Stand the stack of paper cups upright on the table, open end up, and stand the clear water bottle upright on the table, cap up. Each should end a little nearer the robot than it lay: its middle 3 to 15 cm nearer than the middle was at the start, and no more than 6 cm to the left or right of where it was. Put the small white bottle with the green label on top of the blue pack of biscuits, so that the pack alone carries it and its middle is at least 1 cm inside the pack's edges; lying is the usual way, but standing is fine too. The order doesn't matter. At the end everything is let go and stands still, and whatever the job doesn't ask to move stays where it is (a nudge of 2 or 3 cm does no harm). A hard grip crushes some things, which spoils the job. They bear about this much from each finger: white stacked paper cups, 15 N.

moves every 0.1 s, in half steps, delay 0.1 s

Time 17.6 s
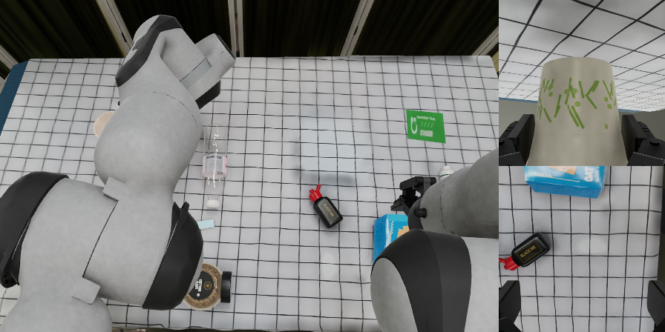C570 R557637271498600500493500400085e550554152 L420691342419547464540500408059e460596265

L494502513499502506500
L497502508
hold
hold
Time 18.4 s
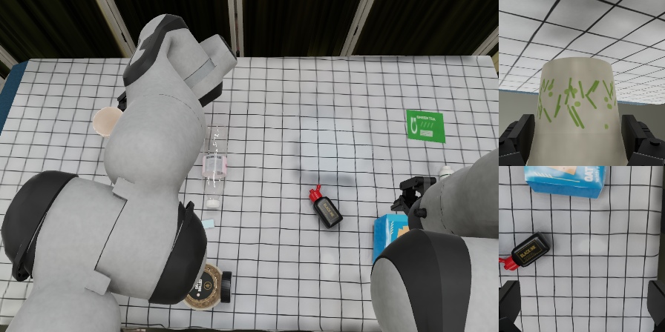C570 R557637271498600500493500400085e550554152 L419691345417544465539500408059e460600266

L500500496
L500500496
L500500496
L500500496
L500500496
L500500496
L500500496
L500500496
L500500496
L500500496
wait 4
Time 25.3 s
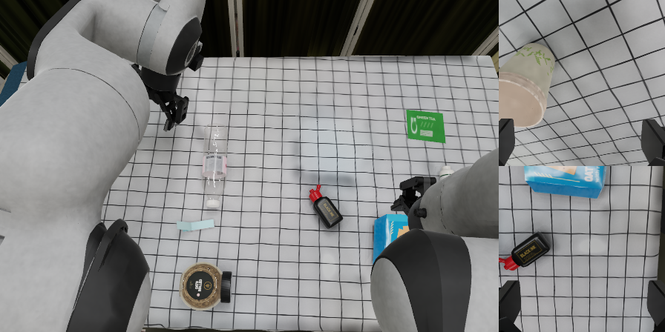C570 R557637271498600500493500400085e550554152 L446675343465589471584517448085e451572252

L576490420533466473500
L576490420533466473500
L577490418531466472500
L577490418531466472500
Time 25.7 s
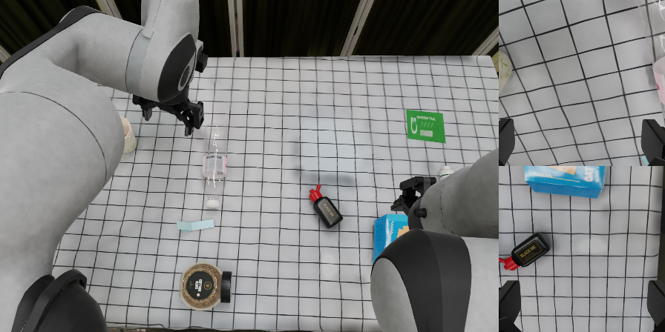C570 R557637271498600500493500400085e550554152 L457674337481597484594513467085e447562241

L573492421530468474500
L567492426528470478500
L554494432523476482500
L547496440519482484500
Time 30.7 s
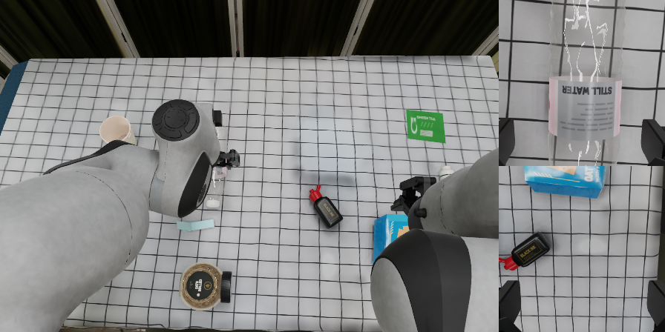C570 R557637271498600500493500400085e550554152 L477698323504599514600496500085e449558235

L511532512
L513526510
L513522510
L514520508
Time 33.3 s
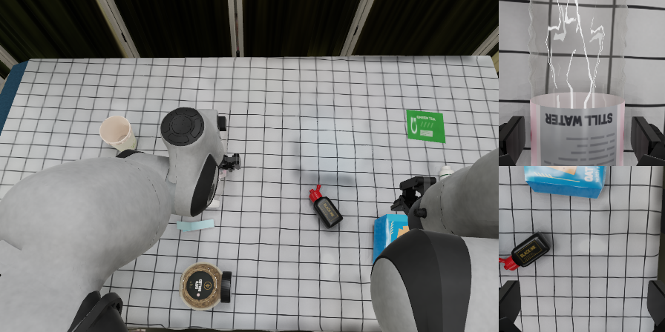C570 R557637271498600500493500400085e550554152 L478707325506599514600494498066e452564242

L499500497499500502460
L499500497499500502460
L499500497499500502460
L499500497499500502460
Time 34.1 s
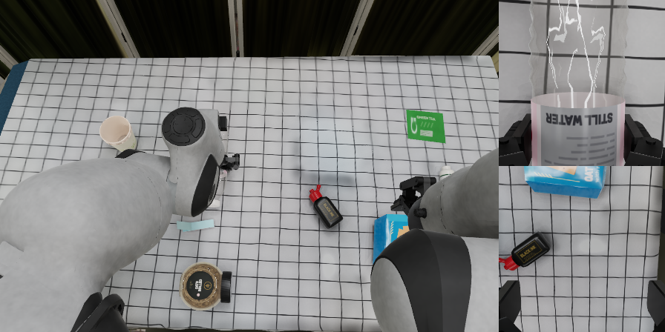C570 R557637271498600500493500400085e550554152 L479707325506599514600495498054e452564242

L497478493491496499490
L498456492483494497490
L498436485470490491490
L498422480461488487490
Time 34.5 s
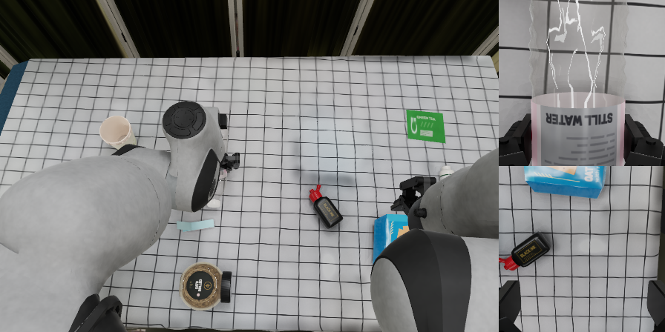C570 R557637271498600500493500400085e550554152 L479706324505600508600495499054e452563241

L500416481457484482490
L503418483455482481490
L508426484454482479490
L512432484453482478490
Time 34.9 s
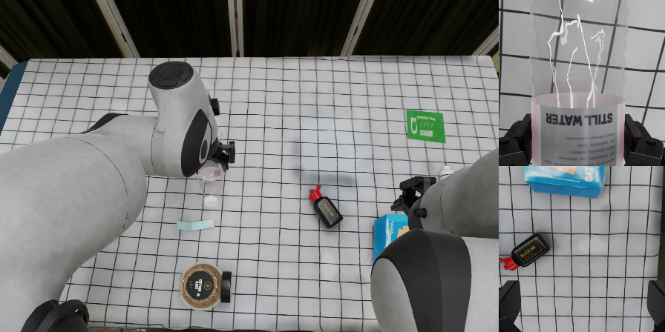C570 R557637271498600500493500400085e550554152 L477696321509599486599492509054e447561240

L515440483453482478490
L517448487453482478490
L520460491453482478490
L520470494453482478490
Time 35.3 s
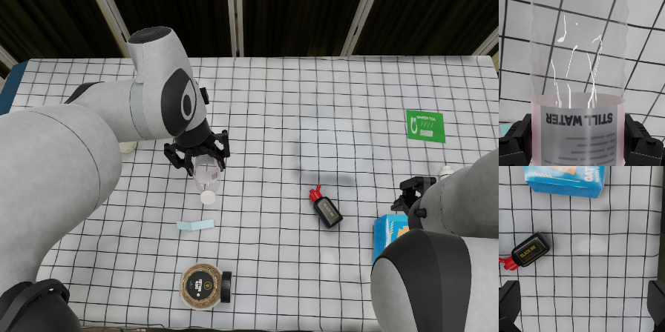C570 R557637271498600500493500400085e550554152 L476686316519591463597488520054e444561242

L522476495450482478490
L523478498450480478490
L522478499451480476490
L522476502453480478490
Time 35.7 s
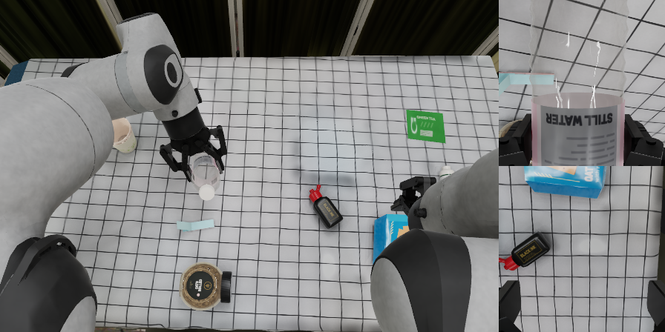C570 R557637271498600500493500400085e550554152 L477682312528577443594488531054e443567249

L521482501453480478490
L522484502451480476490
L522490502451480476490
L521496504451478476490
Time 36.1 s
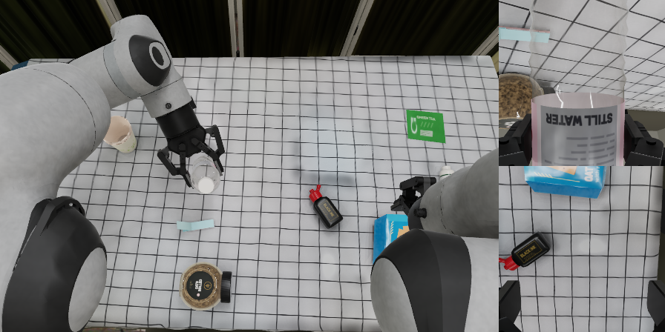C570 R557637271498600500493500400085e550554152 L477679309538559429591491542054e441574257

L520498505451478476490
L517496506451478476490
L518496509455480477490
L517496511462482478490
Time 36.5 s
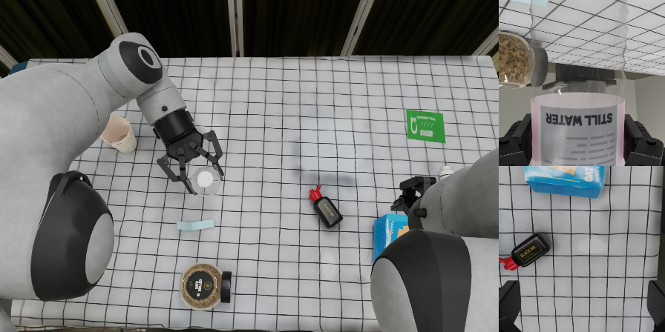C570 R557637271498600500493500400085e550554152 L478680306548536420586498551054e438584265

L517502515471484482490
L517504518481486486490
L516502519487488487490
L516500519491490487490
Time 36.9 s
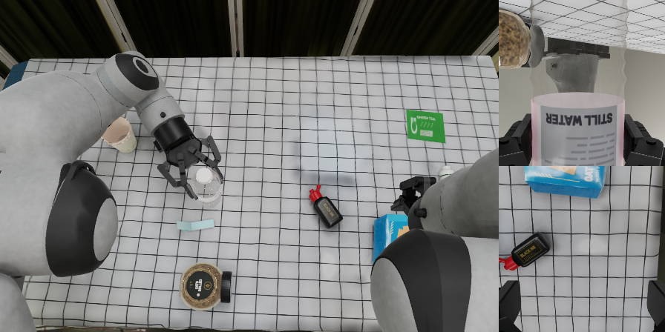C570 R557637271498600500493500400085e550554152 L478683304554521418583503555054e436592270

L515500521494490487490
L514496523496490488490
L514496523497490489490
L514496523497490489490
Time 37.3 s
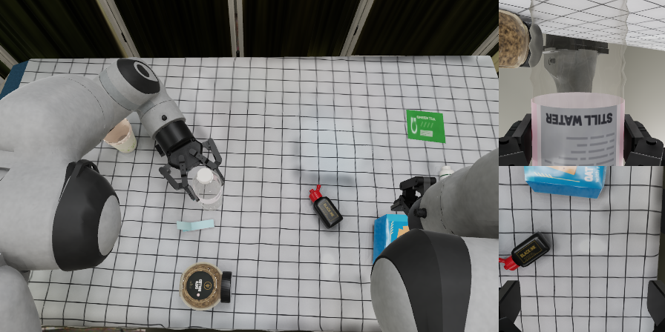C570 R557637271498600500493500400085e550554152 L478685304555518418583504556054e435595272

L513494520499492490490
L513494520499492490490
L513492520499492490490
L513492520501492491490
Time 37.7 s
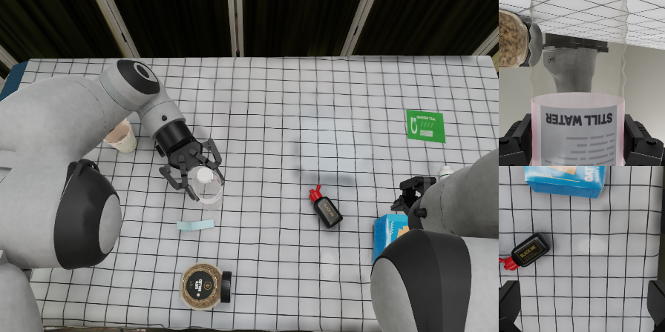C570 R557637271498600500493500400085e550554152 L478685304555517418583504556054e435596272

L513492520501492491490
L513492520502492489490
L512494519501492491490
L508496514501494494490
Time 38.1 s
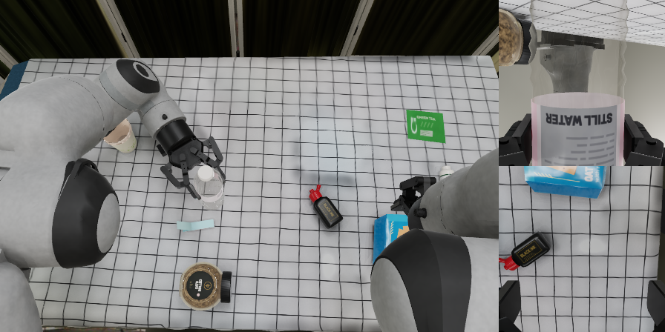C570 R557637271498600500493500400085e550554152 L479684305556515419582502557054e434596272

L502498508
L502500504
hold
hold
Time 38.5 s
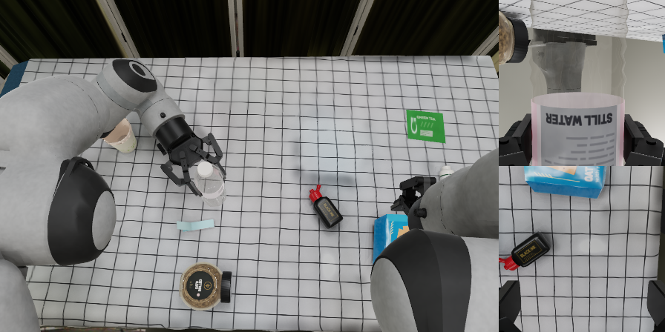C570 R557637271498600500493500400085e550554152 L479684307559514420581500559054e433597273

hold
hold
hold
hold
R514508508500508500500 L499502497501500503531
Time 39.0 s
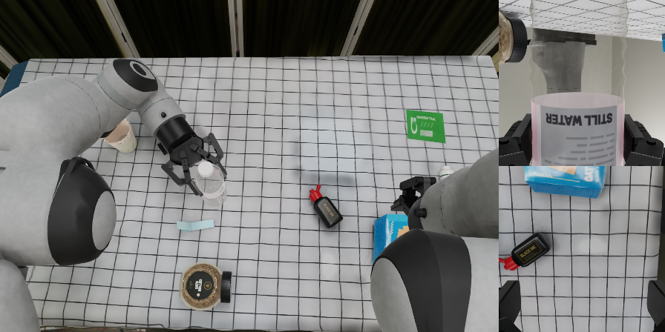C570 R557637271498600500493500400085e549554152 L480684307559514420581500559054e433597273

R529518518500516500500 L499502497501500503531
R551532532500528500500 L490498513501500503531
R571542544500538500500 L480496525502500501523
R568542542500536500500 L475496532500500500513
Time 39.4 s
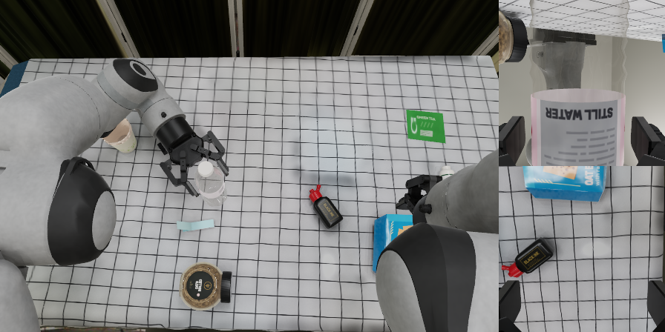C570 R560639272498600501486500401085e549553155 L480684307559514420581500559076e433597273

R572544547498538499500 L461482547
R574542551499540497500 L451470556
R567534551499536497500 L450468554
R575536554498538496500 L457462546
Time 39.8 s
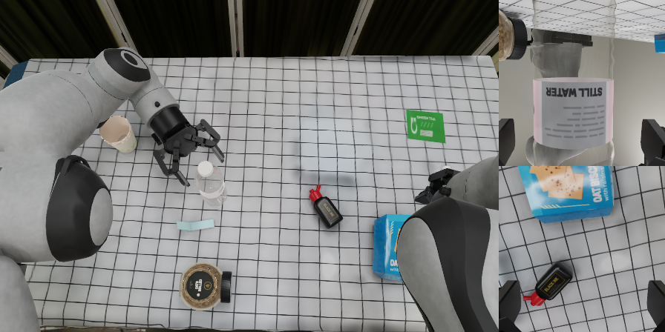C570 R569646277497600501469500405085e548549163 L476681313560516421580500560085e430599274

R578538556498540496500 L466458535
R573536553498536496500 L476462523
R577540555499538497500 L483466515
R580542557499540497500 L486470510
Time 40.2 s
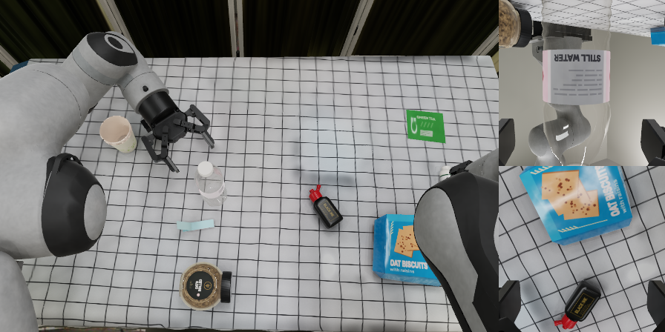C570 R579651282498600501452499412085e550547174 L472676319559516421580500560085e428602275

R573536553499536497500 L489476507
R577538555498538496500 L489478507
R579540559498540496500 L488480504
R572538554499536497500 L488482504
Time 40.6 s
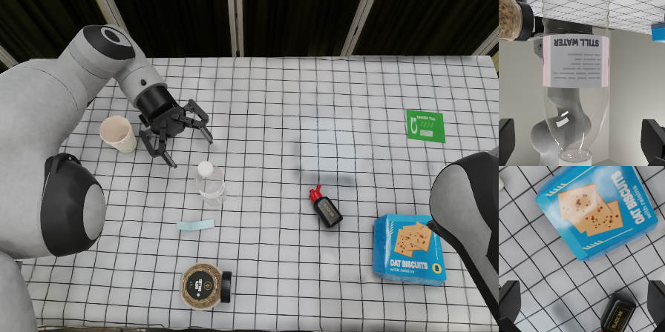C570 R588656288498600501437499422085e552546184 L471673320559516421580500560085e427602275

R577542555499538497500 L489484503
R580544557499540497500 L491484504
R573538553499538497500 L492484502
R576542557499538497500 L492486502
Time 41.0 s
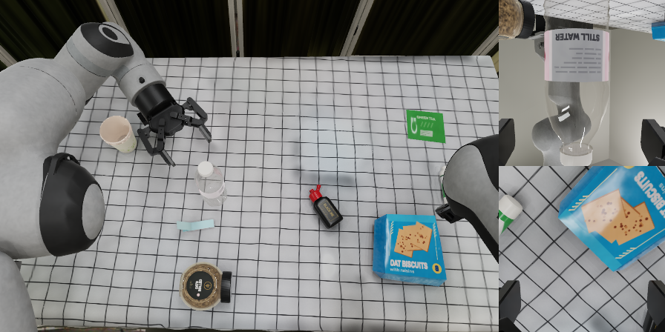C570 R597662294499600500425499434085e556546195 L470672320559516421580500559085e427602275

R579544559498540499500 L493488500
R572540554500536500500 L493490500
R576542557500540500500 L493490500
R578546560501542498500 L493490500
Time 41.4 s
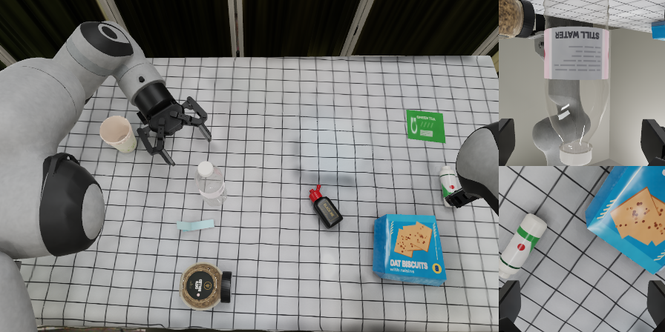C570 R607667299499600499414499448085e560548205 L470671320559516421580500559085e427602275

R568540557501538498500 L493492500
R572544559503540499500 L494496501
R572544559502540501500
R568540557502538501500
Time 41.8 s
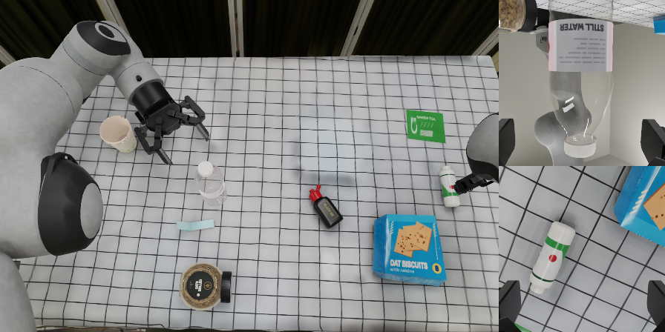C570 R616673304500600499406500465085e565552215 L469670320559514420581500559085e426602275

R564538552502534501500
R555532548503528499500
R546528543503524499500
R538520538503520499500
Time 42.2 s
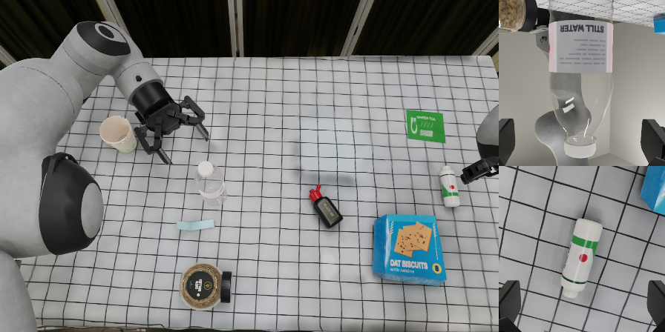C570 R624678309500600499402499479085e569556222 L469670321559514420581500559085e426603275

R532516532503518499500
R530514528503516499500
R526512526503514499500
R523510524503512499500
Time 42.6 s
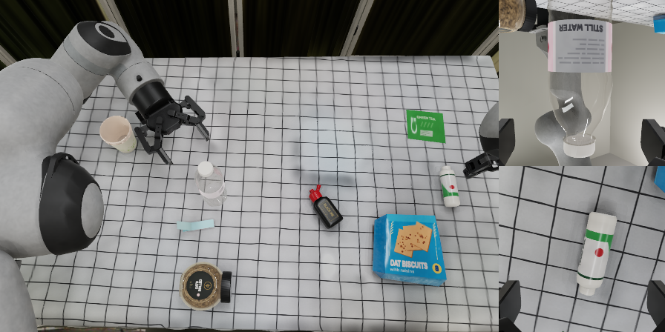C570 R627680312500600499401500485085e571558226 L469670321559514420581500559085e426603275

R521510523502512501500
R522510521502512501500
R521510520502510501500
R518510516502510501500
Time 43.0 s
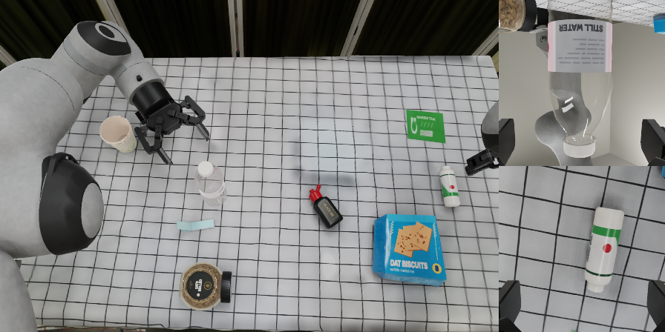C570 R629681313500600499401500488085e571559228 L469670321559514420581500559085e426603275

R514508516502508501500
R510504514502506501500
R509502513502506501500
R509502513502506501500
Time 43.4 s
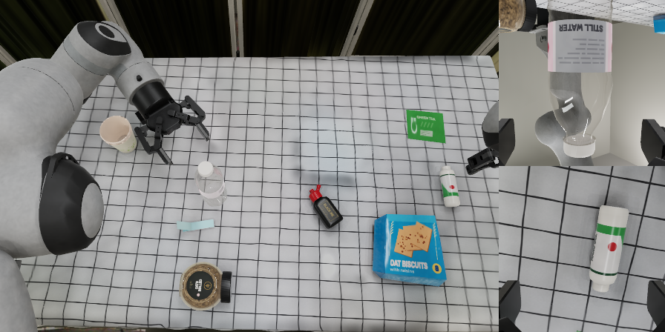C570 R630682314500600499401500490085e572560229 L469670321559514420581500559085e426603275

R509502513
R508502510
R506504506
R503502502
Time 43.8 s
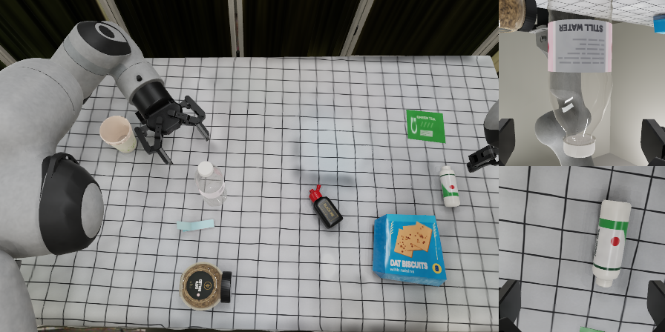C570 R631682315500600500400500492085e572561230 L469670321559514420581500559085e426603275

hold
hold
hold
R497498498
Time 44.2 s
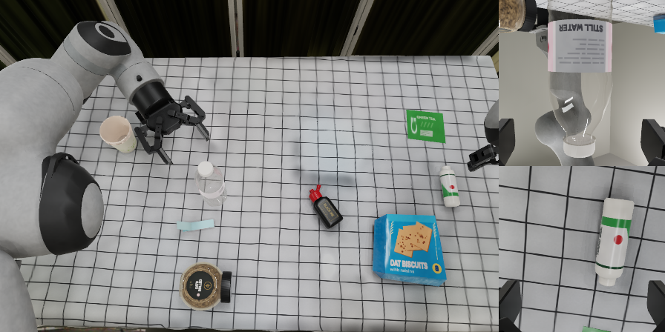C570 R631682315500600500400500493085e573561230 L469670321559514420581500559085e426603275

R497498498
R497498498
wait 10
R484516492500506500477
R471536486500512500477
R459564479500516500480
R453584478501516498489
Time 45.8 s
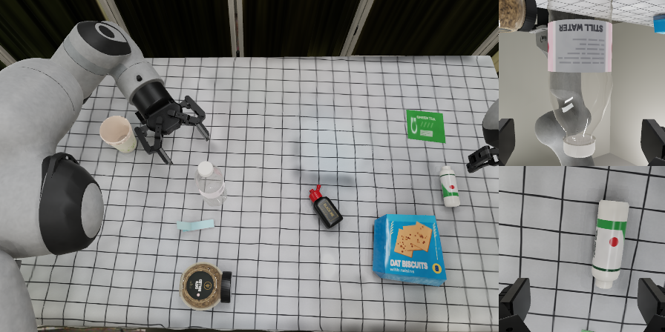C570 R630683315499600499400499496068e572561230 L469670321559514420581500559085e426603275

R454592479502516497500
R469592485502512497500
R484584492504508498500
R496574500
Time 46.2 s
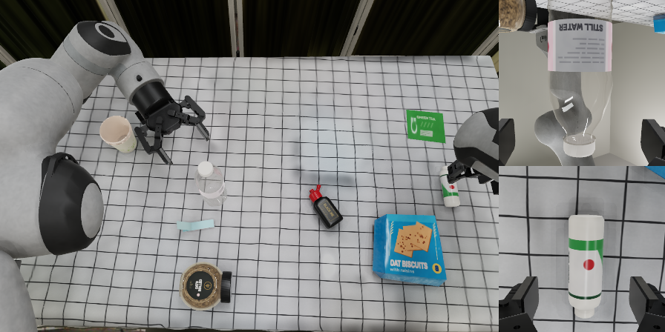C570 R623694311499600498400499503062e572562233 L469670321559514420581500559085e426603275

R501560503
R502552504
R501544506
R501538506
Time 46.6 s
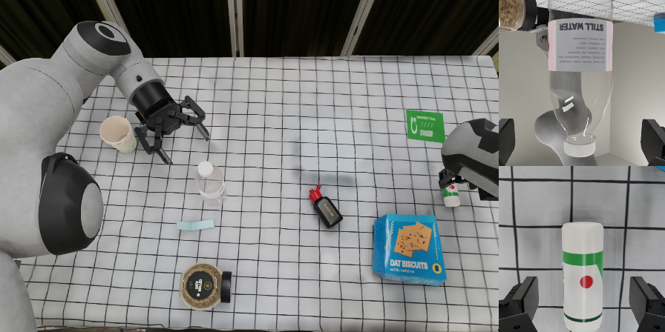C570 R623702311499600498400499505062e573565236 L469670320559514420581500559085e426602275

R503536507
R503534507
R504534505
R504530505
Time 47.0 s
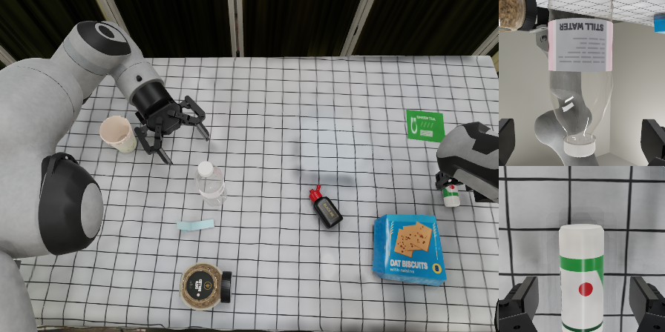C570 R622705311499600498400499505062e573567238 L469670320559514420581500559085e426602275

R506528506
R505526508
R505524508
R505520508
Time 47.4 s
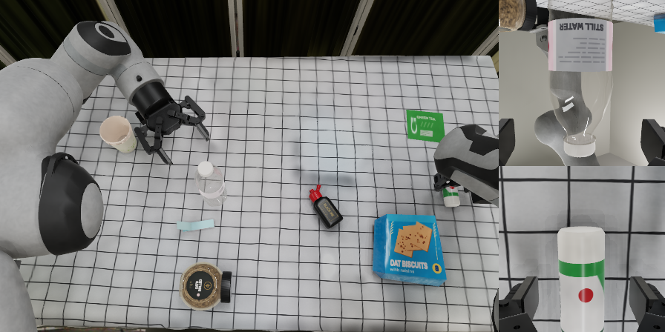C570 R622707310499600498400499505062e573567238 L469670320559514420581500559085e426602275

R505518508
R505516508
R505516508
R505516508
